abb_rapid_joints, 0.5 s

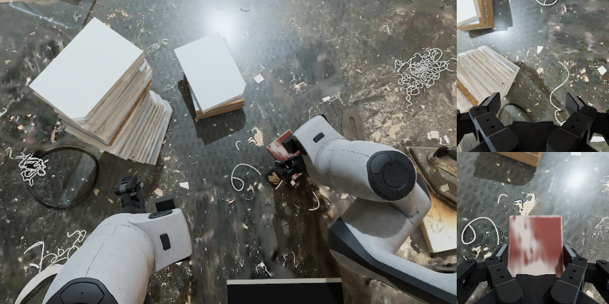R joints -31 38 42 -123 -51 166 -35, 600 -110 80, 29 23 -93, 63 -78 0, 67. L joints -141 26 119 -153 -24 154 28, 461 189 220, 34 9 -94, -90 -25 -35, 85. Camera 433 36 831, 22 0 -97, 1 -100 0
T_ROB_R: MoveAbsJ [-30.5,37.5,42.4,-122.9,-50.5,165.7,-34.6], vmax, fine, tool0;
T_ROB_R: g_MoveTo 67.1;
T_ROB_L: MoveAbsJ [-140.7,25.9,119.4,-152.5,-23.9,154.1,28.2], vmax, fine, tool0;
T_ROB_L: g_MoveTo 85.0;

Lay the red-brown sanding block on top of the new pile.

T_ROB_R: MoveAbsJ [-24.2,40.0,45.1,-109.9,-44.5,155.1,-33.5], vmax, fine, tool0;
T_ROB_R: g_MoveTo 27.0;
